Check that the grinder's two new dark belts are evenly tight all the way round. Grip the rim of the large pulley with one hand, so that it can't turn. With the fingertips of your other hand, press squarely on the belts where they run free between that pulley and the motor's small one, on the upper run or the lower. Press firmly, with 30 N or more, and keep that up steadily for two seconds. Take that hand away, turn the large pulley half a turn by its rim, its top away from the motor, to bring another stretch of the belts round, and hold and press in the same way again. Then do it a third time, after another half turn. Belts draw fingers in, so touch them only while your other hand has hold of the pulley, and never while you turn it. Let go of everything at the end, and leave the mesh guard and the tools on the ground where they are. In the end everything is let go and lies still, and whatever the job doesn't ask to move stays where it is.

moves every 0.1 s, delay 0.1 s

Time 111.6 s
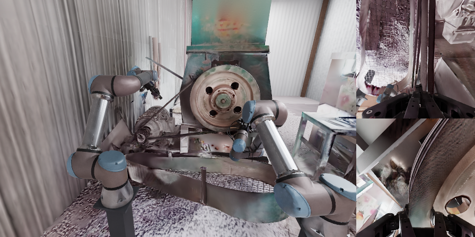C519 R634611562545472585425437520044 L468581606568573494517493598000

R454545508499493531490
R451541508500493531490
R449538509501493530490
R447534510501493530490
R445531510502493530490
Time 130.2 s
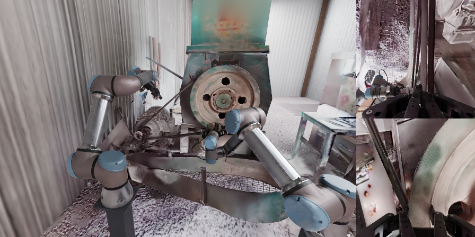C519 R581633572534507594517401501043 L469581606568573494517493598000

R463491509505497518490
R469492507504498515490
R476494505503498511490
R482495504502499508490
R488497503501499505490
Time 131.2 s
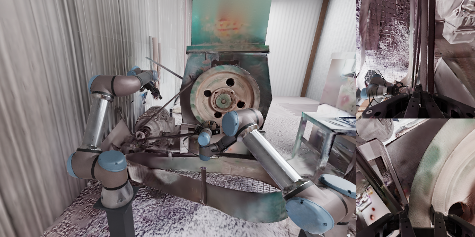C519 R568630575530508595538407496043 L469581606568573494517493598000

R498501500
R498501500
R498501500 L503502503
R498501500 L505504507
R498501500 L514511515
R498501500 L522519522
R498501500 L527525521
R498501500 L529528517
R498501500 L525526511
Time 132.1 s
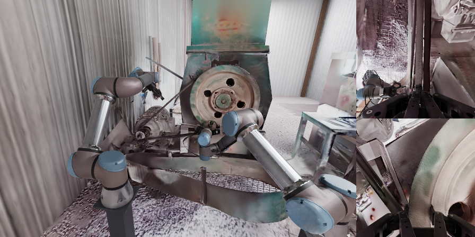C519 R568630575530508595538407496043 L473584610568573494517493598000

R498501500 L521522506
R498501500 L515518502
R498501500 L511514500
R498501500 L507511499
R498501500 L505509499
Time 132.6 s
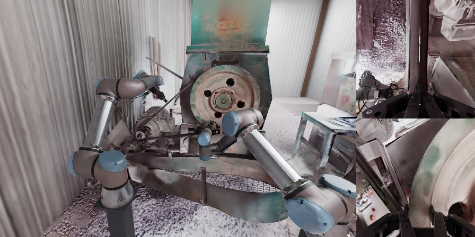C519 R568630575530508595538408496043 L479590612568573494517492598000

R498501500 L504508499
R498501500 L504507499
R498501500 L504507498
R498501500 L504508498
R498501500 L504508498
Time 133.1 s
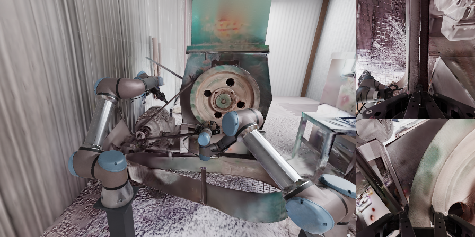C519 R568630575530508595538408496043 L479591612568573494517492598000

R498501500 L504508498
R498501500 L504507498
R498501500 L504507498
R498501500 L504507498
L504507498
R498501500 L504507498
R498501500 L504507498
L504507498
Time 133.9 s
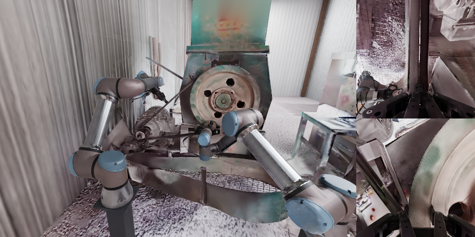C519 R568630575530508595538408496043 L480591612568573495517491598000

L504507498
L504507498
L504507498
L504507498
L504507498
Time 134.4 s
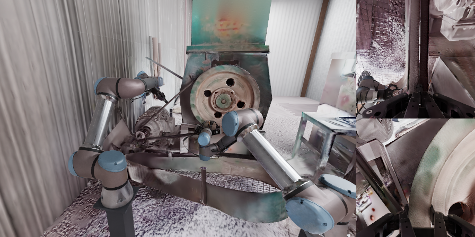C519 R568630575530508595538408496043 L480591612568573495517491598000

L504507498
L504507498
L504507498
L504507498
L504507498
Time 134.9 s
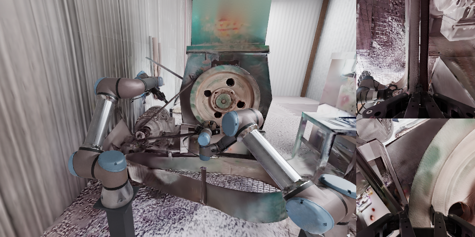C519 R568630575530508595538408496043 L480591612568573495517491598000

L504507498
L504507498
L504507498
L504507498
L504507498
